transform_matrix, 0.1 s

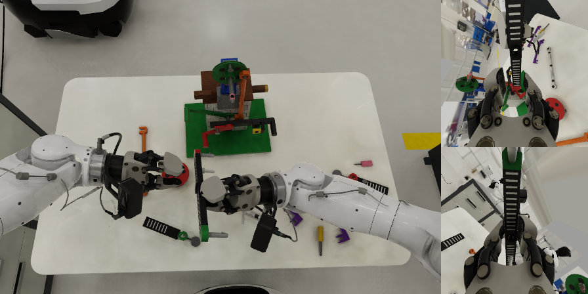R 348 75 259, -16 93 34, 54 -21 82, 24. L 407 130 239, -8 -97 -23, -54 24 -81, 36. Camera 186 53 897, 39 -2 -92, -6 -100 0
right matrix: -0.827 0.540 -0.156 0.348 -0.311 -0.209 0.927 0.075 0.468 0.815 0.341 0.259; gripper: 0.024
left matrix: -0.841 -0.535 -0.081 0.407 -0.058 0.238 -0.970 0.130 0.538 -0.810 -0.231 0.239; gripper: 0.036

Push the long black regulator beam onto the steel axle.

right matrix: -0.826 0.541 -0.157 0.348 -0.312 -0.208 0.927 0.075 0.469 0.815 0.341 0.259; gripper: 0.000
left matrix: -0.837 -0.541 -0.083 0.406 -0.060 0.241 -0.969 0.133 0.544 -0.806 -0.234 0.238; gripper: 0.037
